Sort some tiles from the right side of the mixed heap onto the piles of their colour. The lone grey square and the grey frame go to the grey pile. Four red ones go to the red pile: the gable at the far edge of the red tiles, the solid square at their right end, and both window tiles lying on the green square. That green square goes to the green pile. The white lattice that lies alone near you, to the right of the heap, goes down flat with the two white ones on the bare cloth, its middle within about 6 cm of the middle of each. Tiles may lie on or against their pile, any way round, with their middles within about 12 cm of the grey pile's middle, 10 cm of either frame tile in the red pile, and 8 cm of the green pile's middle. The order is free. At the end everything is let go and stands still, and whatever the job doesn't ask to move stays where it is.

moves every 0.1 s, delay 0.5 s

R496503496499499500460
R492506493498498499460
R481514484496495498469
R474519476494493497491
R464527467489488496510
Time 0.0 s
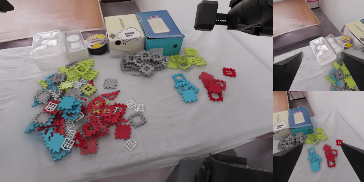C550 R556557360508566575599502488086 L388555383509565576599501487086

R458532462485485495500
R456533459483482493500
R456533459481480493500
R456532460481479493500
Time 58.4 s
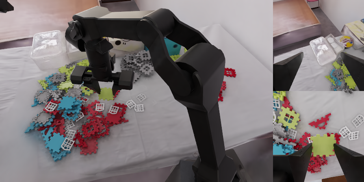C550 R475605339500600500599500488043 L388556383509565576599501487086

R560500530501498499490
R560500530
R560499530
R560499530
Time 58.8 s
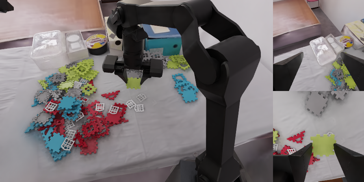C550 R499605351500600500599500489042 L388556383509565576599501487086

R560499530500499500490
R560499530
R559501530500498500490
R559503529
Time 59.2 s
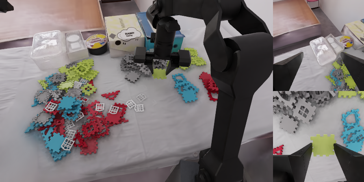C550 R523605364500600501600500490042 L388556383509565576599501487086

R551508526
R542510521
R528510514501500499490
R517506509
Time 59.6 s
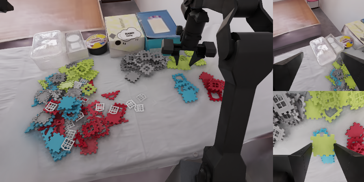C550 R547606376500600501600500492042 L388556383509565576599501487086

R507503504
R503500502
hold
hold
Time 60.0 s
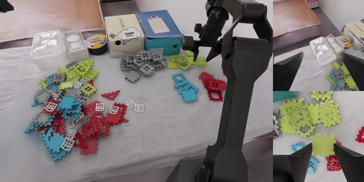C550 R565609384499600501600501493042 L388556383509565576599501487086

hold
hold
R500502505503501499490
R499503511505502499490
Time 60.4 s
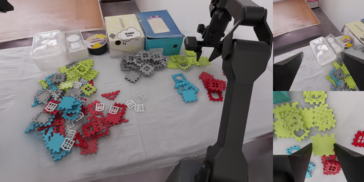C550 R566610386500600502600501493042 L388556383509565576599501487086

R499507523508505499490
R499511532511509498490
R499517525507507499490
R499520514502503500490
R500515505
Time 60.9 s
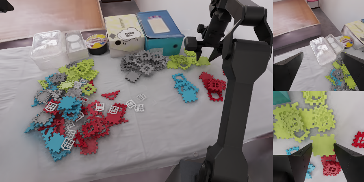C550 R566611387500600504600500492042 L388556383509565576599501487086

R501511501498500500490
R500505500499500500518
R500501500500500500518
R500500500500500500513
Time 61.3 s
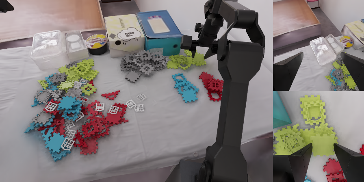C550 R565617397503599513599499483042 L388556383509565576599501487086

hold
hold
hold
hold
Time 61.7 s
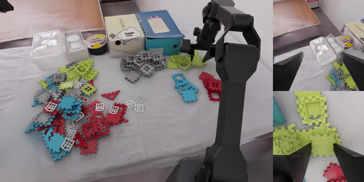C550 R565620397503599512599499483063 L388556383509565576599501487086

hold
hold
hold
hold
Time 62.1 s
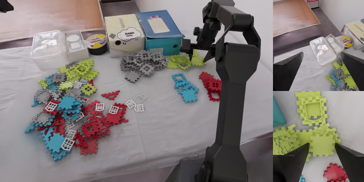C550 R565620397503599513599499483057 L388556383509565576599501487086

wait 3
R500493500501499500500
R500487499502498500500
R495472497504491499500
R490461494504484498500
R472470485498476499500
R457481478493471500500
R444495470493466499500
R439499467496462499500
R437501466498459498500
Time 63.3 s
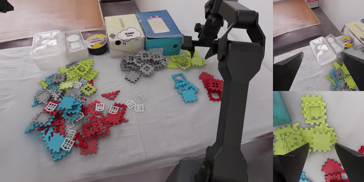C550 R564611396503599517600498494057 L388556383509565576599501487086

R436501466498458498500
R436501467498457497487
R437500467499456497487
R438500466499457497494
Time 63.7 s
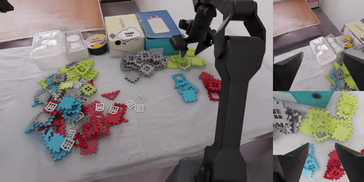C550 R545606386497600509592499539057 L388556383509565576599501487086

R437501466499457497509
R436500466499460497500
R437500466500462497500
R438500467500467498500
